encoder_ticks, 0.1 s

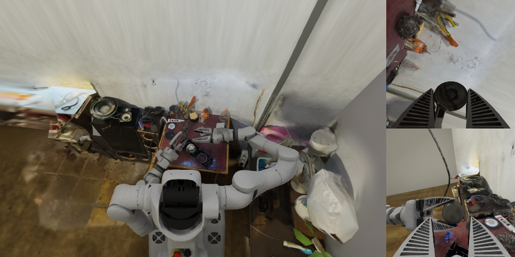R joints 20 -68 -111 -90 72 23 50, 472 -56 200, 12 96 -26, 98 -16 -14, 67. L joints 70 -15 -21 -90 -96 66 -12, 481 27 171, 80 -56 21, 12 49 86, 60. Camera -187 -36 1349, 53 0 -85, 0 -100 1
2278,1272,787,1021,2868,2313,2622,67,2843,1874,1814,1029,955,2795,1908,60

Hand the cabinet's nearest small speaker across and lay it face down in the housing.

2278,1287,788,1024,2869,2308,2610,68,2843,1875,1814,1029,954,2795,1908,55
